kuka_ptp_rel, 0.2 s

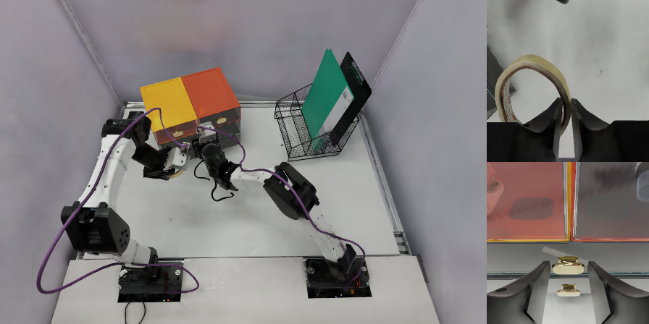R joints 52 136 93 36 32 3, 462 151 133, 93 35 -10, 35 -94 1, 44. L joints -3 88 87 -87 29 92, 264 243 208, 0 -48 -88, -100 8 -4, 9. Camera -162 9 970, 53 -1 -85, -2 -100 0

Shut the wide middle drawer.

R: PTP_REL {A1 -0.05, A2 -0.11, A3 -0.22, A4 0.14, A5 -0.29, A6 0.03}
R: GRIP(0.0)
L: GRIP(0.0)
